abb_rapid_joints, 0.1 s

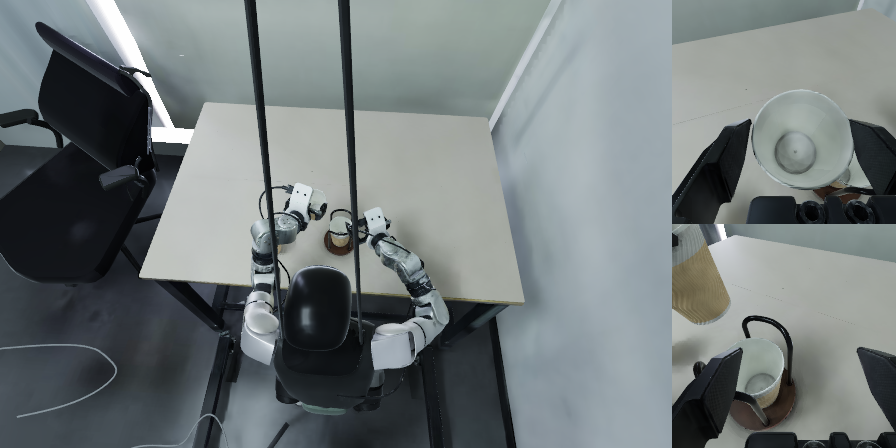R joints -42 -41 15 -17 65 48 -16, 380 -72 147, 82 45 -35, 48 -88 0, 82. L joints -67 20 7 -9 -66 92 43, 397 64 210, 85 -29 -44, -33 -94 -2, 71. Camera -160 -25 1029, 51 2 -86, 7 -100 1
T_ROB_R: MoveAbsJ [-41.9,-41.2,14.5,-17.0,64.8,48.4,-15.9], vmax, fine, tool0;
T_ROB_R: g_MoveTo 81.5;
T_ROB_L: MoveAbsJ [-66.9,19.5,7.1,-9.2,-65.9,92.4,43.1], vmax, fine, tool0;
T_ROB_L: g_MoveTo 71.5;

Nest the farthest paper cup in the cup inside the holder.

T_ROB_R: MoveAbsJ [-40.6,-48.2,13.5,-11.3,61.4,43.5,0.8], vmax, fine, tool0;
T_ROB_R: g_MoveTo 82.2;
T_ROB_L: MoveAbsJ [-69.5,6.7,7.2,-7.3,-82.1,92.4,73.6], vmax, fine, tool0;
T_ROB_L: g_MoveTo 69.4;
